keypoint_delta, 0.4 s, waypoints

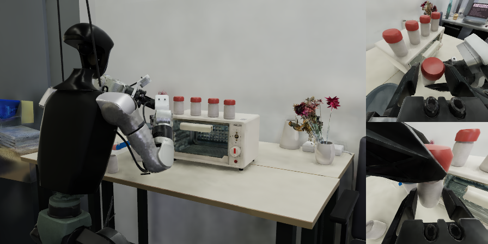R -86 243 1303, -13 22 97, 99 1 13, 41. L -86 183 1300, 90 42 7, 8 -1 -100, 42. Camera 412, 0 18 98, 100 0 0

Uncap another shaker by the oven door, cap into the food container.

R512507492514500503492500499 L493498509499501517498501493
